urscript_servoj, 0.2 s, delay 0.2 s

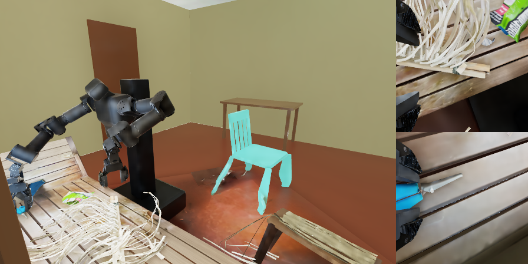R joints -68 -16 91 -44 -38 28 37, 583 -95 12, 18 37 -91, 93 -37 3, 39. L joints -30 105 -51 -122 12 -4 -62, 267 380 203, -9 -24 -97, -94 35 0, 69. Camera 802 1329 790, -77 -57 -28, -59 81 0
servoj([-1.1815, -0.2808, 1.5955, -0.7670, -0.6572, 0.4910, 0.6495]) # right
rq_move(134) # right
servoj([-0.5202, 1.8287, -0.8956, -2.1340, 0.2117, -0.0713, -1.0831]) # left
rq_move(42) # left

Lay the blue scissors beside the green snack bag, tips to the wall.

servoj([-1.1824, -0.2829, 1.5952, -0.7671, -0.6565, 0.4882, 0.6526]) # right
rq_move(196) # right
rq_move(39) # left
